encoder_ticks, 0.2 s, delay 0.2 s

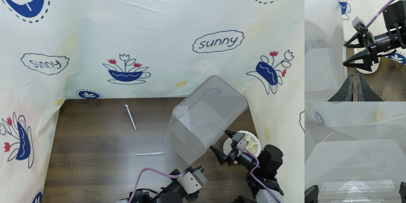R joints -20 52 13 9 -57 -26, 263 -256 168, 73 63 -28, 65 -76 -1, 90. L joints -82 88 49 26 -27 -6, 139 -132 263, 57 -80 -20, -81 -58 0, 5. Camera 60 40 938, 45 -3 -89, -3 -100 2
1823,2643,2193,2154,1400,1755,90,1115,3047,2611,2340,1735,1984,5

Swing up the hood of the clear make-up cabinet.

1820,2644,2200,2136,1395,1745,80,1115,3047,2611,2340,1735,1984,5
